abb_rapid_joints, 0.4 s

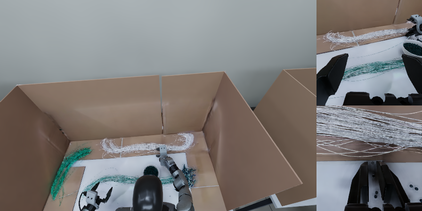R joints -67 -12 30 44 61 42 -31, 410 -62 11, 62 3 -78, 4 -100 0, 12. L joints 11 19 78 -40 -23 49 -82, 156 288 179, 91 -33 -26, -33 -94 4, 82. Camera -67 -36 1089, 68 0 -73, -2 -100 -2
T_ROB_R: MoveAbsJ [-67.2,-12.1,30.5,44.0,61.5,41.6,-31.0], vmax, fine, tool0;
T_ROB_R: g_MoveTo 11.9;
T_ROB_L: MoveAbsJ [11.3,18.6,77.7,-39.8,-23.0,49.2,-81.8], vmax, fine, tool0;
T_ROB_L: g_MoveTo 81.8;

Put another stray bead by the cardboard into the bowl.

T_ROB_R: MoveAbsJ [-67.8,-11.7,30.7,45.0,61.3,41.5,-30.8], vmax, fine, tool0;
T_ROB_R: g_MoveTo 0.0;
